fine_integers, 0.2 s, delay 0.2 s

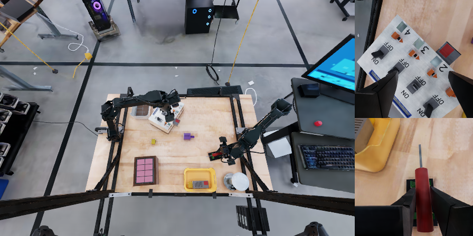R -122 -251 72, -16 62 -77, 97 24 -1, 18. L 141 68 189, 24 -24 -94, -94 -28 -18, 62. Camera -296 20 1054, 40 0 -91, 1 -100 0
-12176,-25085,7208,-15614,-19963,-5566,1788,14095,6838,18930,24218,-18652,5318,6200

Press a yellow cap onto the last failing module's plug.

-12174,-25087,7202,-15619,-19961,-5564,434,10231,8492,18086,23195,-18700,5708,6252
